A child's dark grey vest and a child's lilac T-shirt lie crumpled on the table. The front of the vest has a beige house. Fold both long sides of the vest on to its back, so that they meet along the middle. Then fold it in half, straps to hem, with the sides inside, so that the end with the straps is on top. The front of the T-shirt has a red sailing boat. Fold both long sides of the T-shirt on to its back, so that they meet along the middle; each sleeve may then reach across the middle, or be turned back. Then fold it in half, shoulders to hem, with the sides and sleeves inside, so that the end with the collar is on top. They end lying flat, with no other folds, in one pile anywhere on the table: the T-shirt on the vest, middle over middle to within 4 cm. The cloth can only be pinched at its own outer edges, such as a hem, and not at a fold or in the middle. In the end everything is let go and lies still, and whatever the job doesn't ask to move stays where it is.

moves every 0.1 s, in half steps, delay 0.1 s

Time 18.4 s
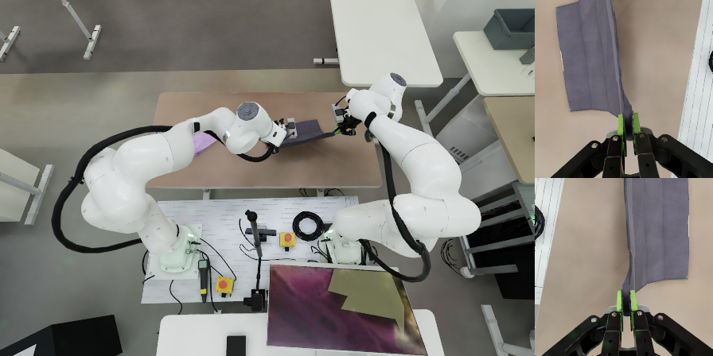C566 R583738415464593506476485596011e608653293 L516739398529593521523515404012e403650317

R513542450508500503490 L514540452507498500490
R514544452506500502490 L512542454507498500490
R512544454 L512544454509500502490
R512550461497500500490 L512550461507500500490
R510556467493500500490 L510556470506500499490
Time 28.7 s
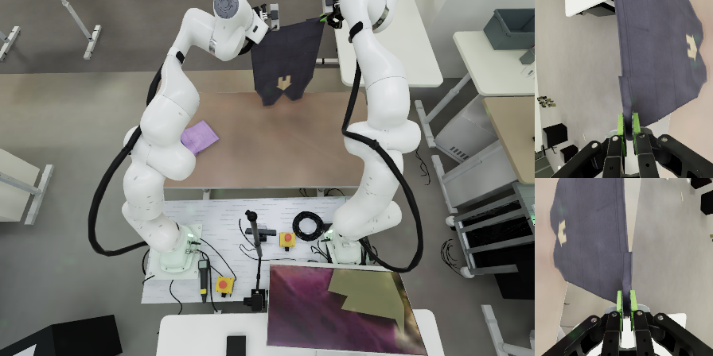C566 R561665505452571551482435574011e594664361 L494664488518570569518567428012e423664349

hold
hold
hold
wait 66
R506508472490498497490 L507510475488500499490
R514518445479498494490 L513520447476500495490
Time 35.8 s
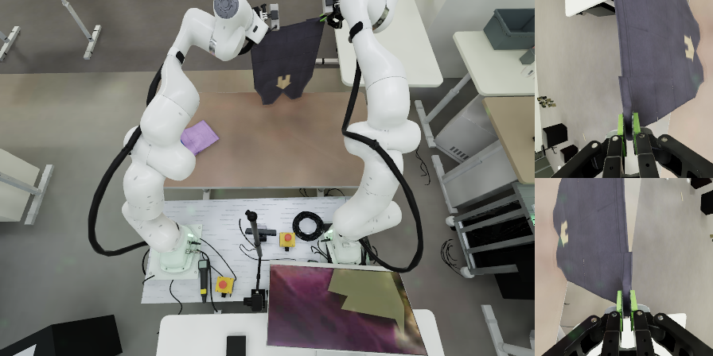C566 R561665505452572550482436575011e594664360 L494665488518571568518566427012e423664349

R518528433472500494490 L515528434470500493490
R516536442472502494490 L512534444469500491490
R512550451470500493490 L512548451468500493490
R514548452472500491490 L512546454468500493490
R514546455472500491490 L514546455469500491490
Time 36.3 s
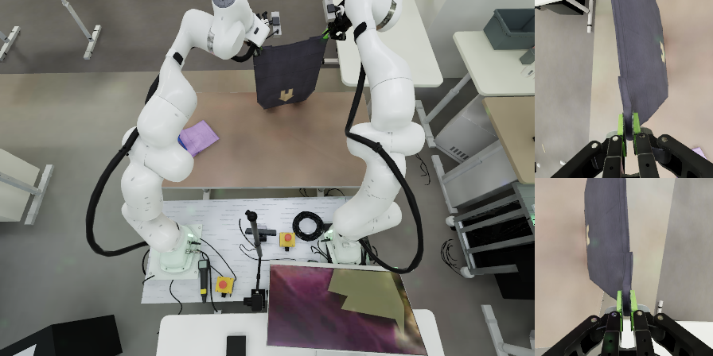C566 R565676488457586528478460589011e595663358 L498676471524586544522540411012e422664348

R511548458473500492490 L513550457469500491490
R513548457473500492490 L513548457470500493490
R516542452475502493490 L513542450473500492490
R516532442475500493490 L515532444476500492490
R517528438475500493490 L514530438478500493490
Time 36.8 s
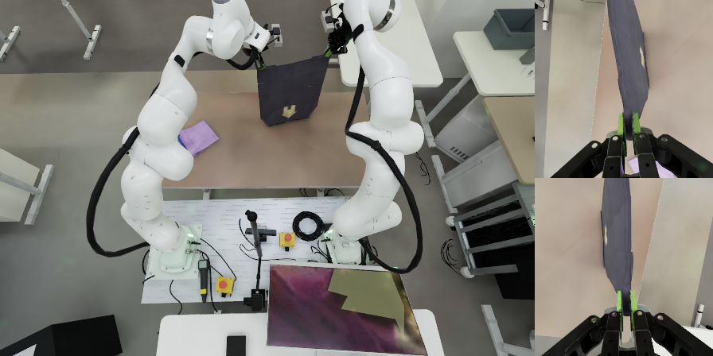C566 R568687477462592508476482595011e596663359 L501686460529593523523516404012e421664348

R517528438475500493490 L516528437478500496490
R515530441475500493490 L514530438478500496490
R514536445485500496490 L513538447488500496490
R513542450 L510542450
R513548450 L513548450
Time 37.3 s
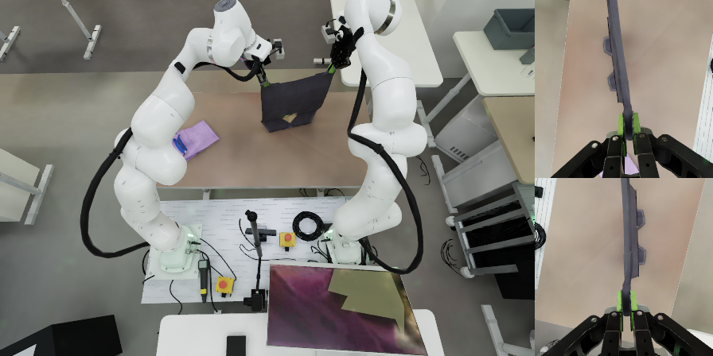C566 R572695462467594491476501597011e596661355 L505695445533594507523499403012e418660343

R512550448 L510550450
R511552456 L510550457
R512552454 L510550454
R514550452 L511548453
R514548452 L511548453
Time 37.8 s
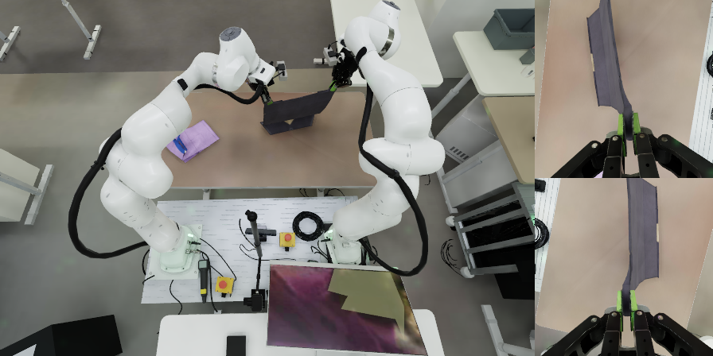C566 R575707449467594491476501597011e599653336 L508707432533594508523500403012e412654332

R511548453504502501490 L511546456504500501490
R512546451509502502490 L511546453508500503490
R513546450509500502490 L512544451509498502490
R514544448509500502490 L510544450509498502490
R514544452509500502490 L509544452509498502490
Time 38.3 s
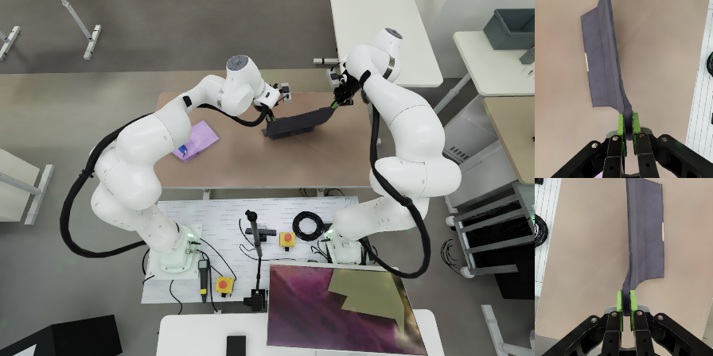C566 R578719436465594495476496597011e602650319 L511719419532594512523504403012e408651324

R515544451509500502490 L512544451509498502490
R514544448507500500490 L515544451509500502490
R515544451507502500490 L511544453509500502490
R514544452509502502490 L511542453507498500490
R515544451509500502490 L512542451507498500490
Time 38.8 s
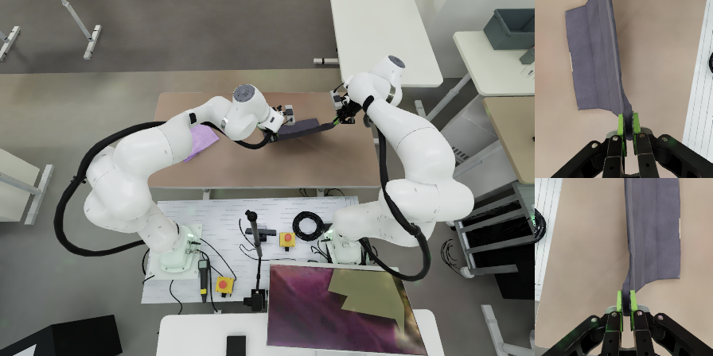C566 R581731423464593501476489597011e606651303 L514731406531594518523511403012e405650318

R513544450508500503490 L512542451509500502490
R515544451508500503490 L512542451509500502490
R515542451509500502490 L512542451509498502490
R515542451509500502490 L512542451509498502490
R514544452506502502490 L512544454509500502490
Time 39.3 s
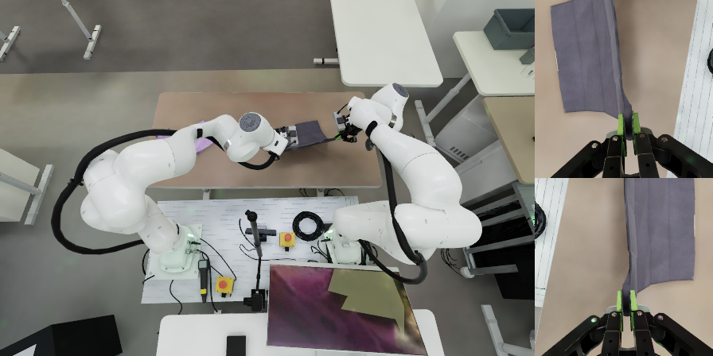C566 R585742409463593508476482595011e608655288 L517743393529593524523518404012e404650315

R514548455504502501490 L511546456507500500490
R511552463498500499490 L511552463507500500490
R510556467494500498490 L513556467
R509552474491500498490 L511556476504498501490
R509544482493500500490 L507544480
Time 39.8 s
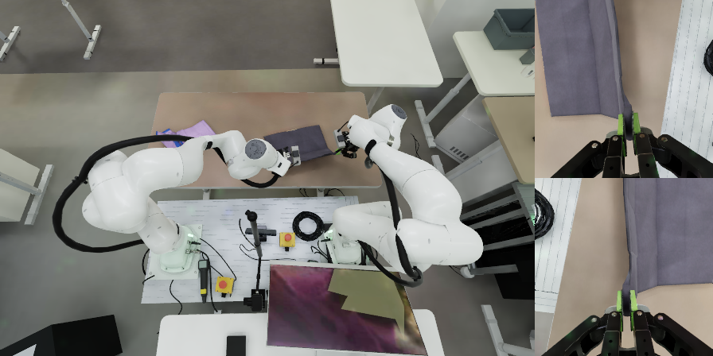C566 R587756398463593507476484596011e609658279 L520756381528592529522523405012e406650314

R507534485 L508534483504500501490
R505518494498500499490 L506518492
R505516494498500499490 L505516496
R504514495496500499490 L505516494
R503518492 L506520489503500500490
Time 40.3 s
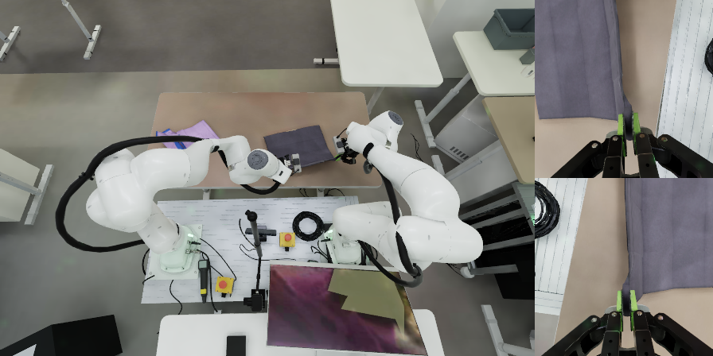C566 R588763394464593503476487596011e609658281 L521763378527591530522525406012e409651316

R505514496 L506516492
R505512496498502499490 L505512496
R504512495 L504512495
R504512495 L505514494
R502512497497500500490 L505512494503500500490
